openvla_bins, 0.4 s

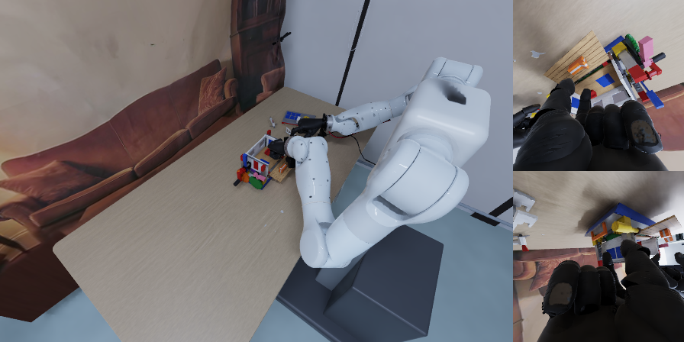R 195 -155 1139, -58 81 -3, 80 57 -18, 29, tips 7 -130 189, 6 -167 192, -6 -136 119, 4 -135 105, 26 -135 103. L 116 -55 1006, 35 39 85, -75 -43 50, 27, tips 16 134 191, 19 172 189, -2 143 106, 14 142 90, 40 133 86. Camera 843, 0 -67 -75

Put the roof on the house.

136 101 156 156 141 112 89 128 128 128 128 128 128 128 128 128 128 128 128 128 128 128 110 128 113 154 152 129 80 128 128 128 128 128 128 128 128 128 128 128 128 128 128 128
